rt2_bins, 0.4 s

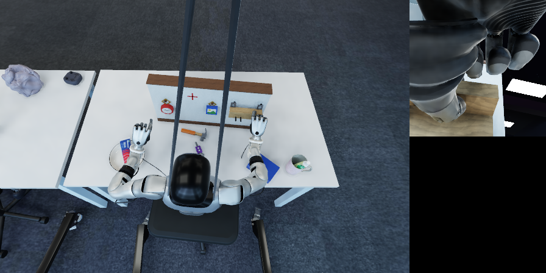R 427 -256 208, 93 33 -17, 15 8 98, 10, tips -41 81 126, -38 104 125, -32 75 77, -47 78 73, -57 81 60. L 311 236 219, 93 -34 -17, 10 -22 97, 33, tips 13 74 132, 10 121 131, 14 81 76, 29 84 75, 42 84 66. Camera -196 -47 1057, 48 3 -88, 9 -100 2

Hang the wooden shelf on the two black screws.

0 129 128 127 131 123 130 255 128 128 128 128 128 128 128 128 128 128 128 128 128 128 128 128 128 128 128 128 128 147 128 128 128 128 128 128 128 128 128 128 128 128 128 128 128
